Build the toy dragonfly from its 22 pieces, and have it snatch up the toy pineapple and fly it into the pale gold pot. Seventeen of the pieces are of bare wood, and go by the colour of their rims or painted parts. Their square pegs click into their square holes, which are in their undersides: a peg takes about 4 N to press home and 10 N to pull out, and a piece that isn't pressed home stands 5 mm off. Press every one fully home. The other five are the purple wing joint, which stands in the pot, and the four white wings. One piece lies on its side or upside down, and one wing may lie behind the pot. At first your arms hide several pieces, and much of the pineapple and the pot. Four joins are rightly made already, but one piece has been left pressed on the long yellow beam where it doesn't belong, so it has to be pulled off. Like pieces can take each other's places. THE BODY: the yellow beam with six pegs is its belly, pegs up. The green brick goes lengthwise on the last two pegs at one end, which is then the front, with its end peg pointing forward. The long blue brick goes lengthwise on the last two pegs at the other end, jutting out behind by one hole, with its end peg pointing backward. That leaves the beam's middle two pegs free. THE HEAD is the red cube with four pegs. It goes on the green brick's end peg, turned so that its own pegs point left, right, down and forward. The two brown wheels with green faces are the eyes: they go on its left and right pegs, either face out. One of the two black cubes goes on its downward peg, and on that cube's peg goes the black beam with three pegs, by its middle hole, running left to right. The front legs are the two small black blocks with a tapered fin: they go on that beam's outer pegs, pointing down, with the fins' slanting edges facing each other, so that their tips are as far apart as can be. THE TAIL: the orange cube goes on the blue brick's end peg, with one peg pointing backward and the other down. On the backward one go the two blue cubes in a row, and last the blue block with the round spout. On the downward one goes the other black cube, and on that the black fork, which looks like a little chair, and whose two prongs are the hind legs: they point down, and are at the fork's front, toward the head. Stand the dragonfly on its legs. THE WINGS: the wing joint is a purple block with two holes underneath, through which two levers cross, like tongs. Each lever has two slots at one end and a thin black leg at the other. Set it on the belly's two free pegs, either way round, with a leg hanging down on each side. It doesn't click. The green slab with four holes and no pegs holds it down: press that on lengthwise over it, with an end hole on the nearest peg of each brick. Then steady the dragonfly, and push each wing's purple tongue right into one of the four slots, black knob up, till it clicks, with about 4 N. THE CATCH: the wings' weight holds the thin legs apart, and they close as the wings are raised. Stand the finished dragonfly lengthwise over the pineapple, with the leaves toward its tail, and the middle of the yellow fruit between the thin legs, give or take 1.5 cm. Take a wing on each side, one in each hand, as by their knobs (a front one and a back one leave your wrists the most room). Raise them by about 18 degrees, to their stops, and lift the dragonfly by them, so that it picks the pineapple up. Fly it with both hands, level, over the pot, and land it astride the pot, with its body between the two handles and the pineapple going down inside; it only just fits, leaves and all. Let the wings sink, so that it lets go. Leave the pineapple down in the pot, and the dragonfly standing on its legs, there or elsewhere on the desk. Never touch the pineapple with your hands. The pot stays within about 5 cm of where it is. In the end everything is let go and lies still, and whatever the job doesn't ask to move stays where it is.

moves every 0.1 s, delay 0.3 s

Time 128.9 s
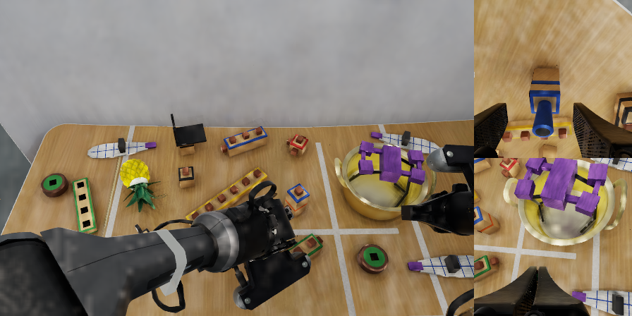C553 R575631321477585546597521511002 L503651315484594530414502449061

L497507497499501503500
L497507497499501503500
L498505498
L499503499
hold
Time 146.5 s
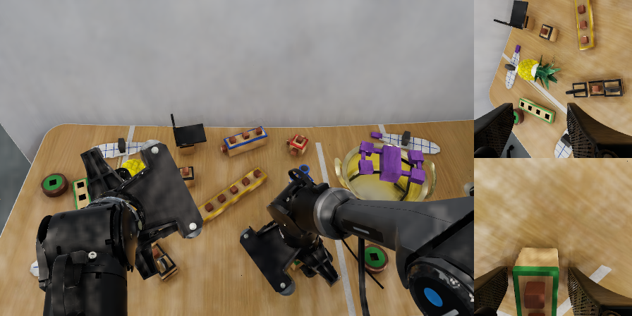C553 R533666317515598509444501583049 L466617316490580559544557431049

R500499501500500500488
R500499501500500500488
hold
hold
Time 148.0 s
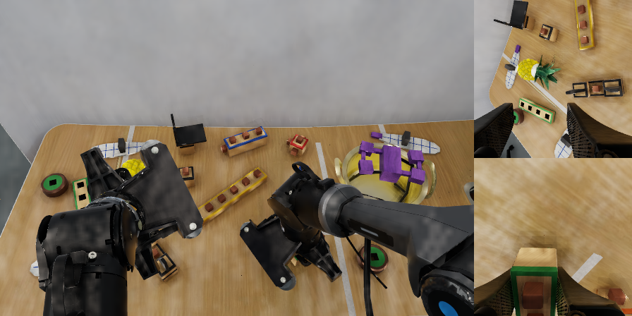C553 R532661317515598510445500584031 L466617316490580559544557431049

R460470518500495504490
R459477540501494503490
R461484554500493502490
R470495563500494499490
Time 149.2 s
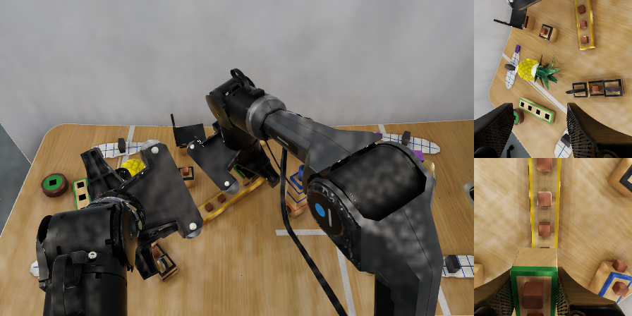C553 R509653356511599512437497577031 L466617316490580559544557431049

R500503500
R501502499
hold
hold
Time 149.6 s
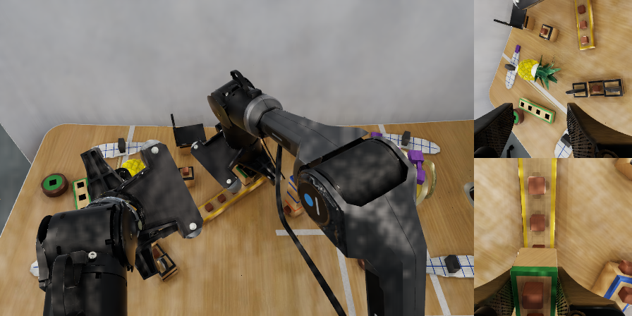C553 R510657358513599510437500577031 L466617316490580559544557431049

hold
hold
hold
hold
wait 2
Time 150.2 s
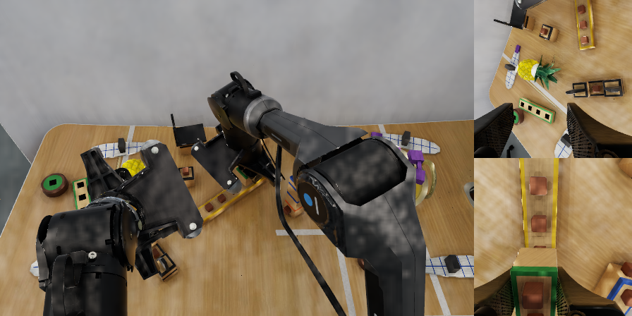C553 R510658357513599510436501577031 L466617316490580559544557431049

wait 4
R499499500
R498499500
R498501500
R498502500
R498503500
R498504500
R499505499
R499507499
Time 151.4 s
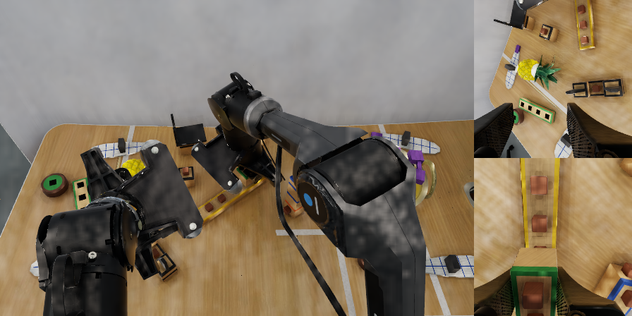C553 R510658358513599510436500577031 L466617316490580559544557431049

R499507498
R499507498
R499506498
R499505499
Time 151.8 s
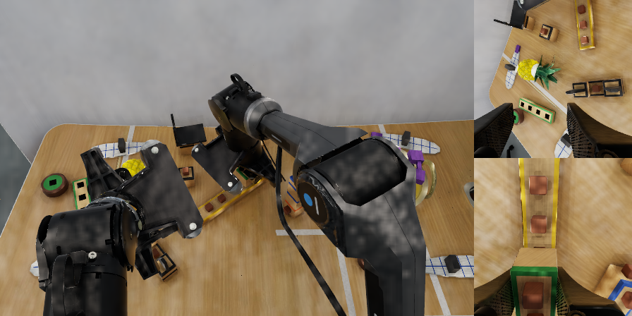C553 R510659358513599511436500577031 L466617316490580559544557431049

R499505499
R499504499
R499504499
R499504499
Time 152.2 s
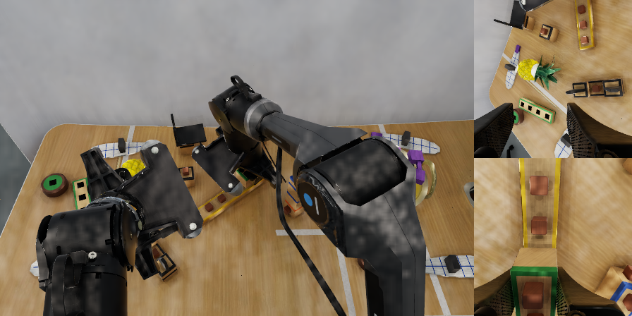C553 R510659358513599511436500576031 L466617316490580559544557431049

R500504499
R500504499
R500503499
R500503500
R500503500
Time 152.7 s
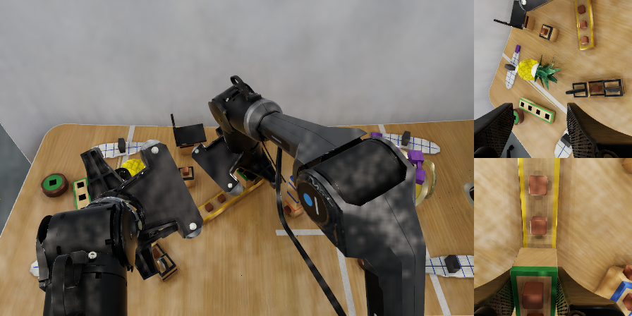C553 R510659358513599511436500577031 L466617316490580559544557431049

R500503499
R500503499
R500503499
R500503499
R500503499
R500502499
R500498499
R500494499
R500493499
R499492499
R499492499
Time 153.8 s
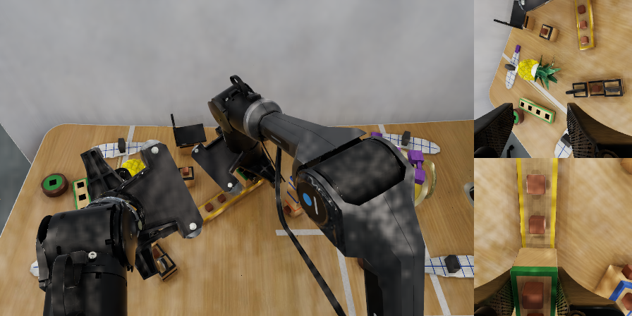C553 R510659358513599511436500577031 L466617316490580559544557431049

R499492499
R499492499
R499492499
R499492499
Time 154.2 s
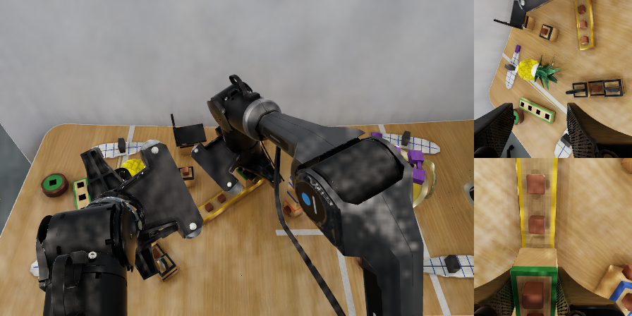C553 R510659358513599511436500577031 L466617316490580559544557431049

R499493500
R499493500
R499493501
R499494501
R499495502
R500496501
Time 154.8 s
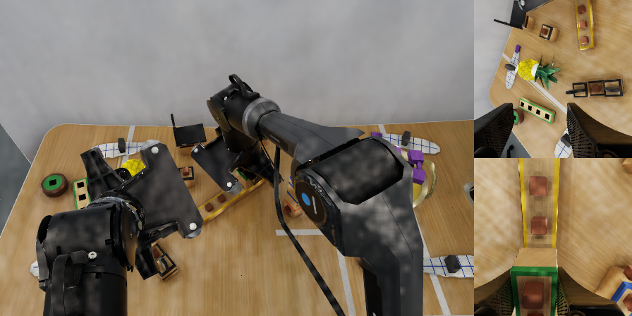C553 R510659357514599510436501577031 L466617316490580559544557431049

R500498501
hold
hold
hold
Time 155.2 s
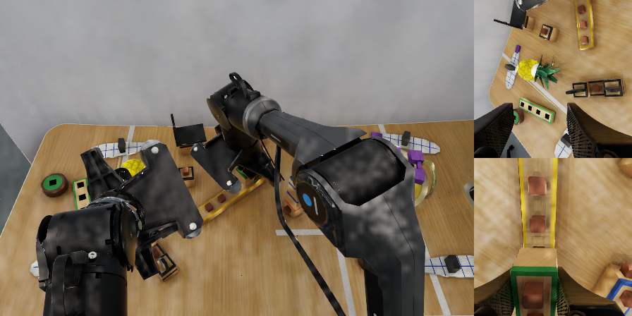C553 R510658358513599511436500577031 L466617316490580559544557431049

R500501499
R500502498
R500503498
R500505498
R500505499
R500506499
R499507500
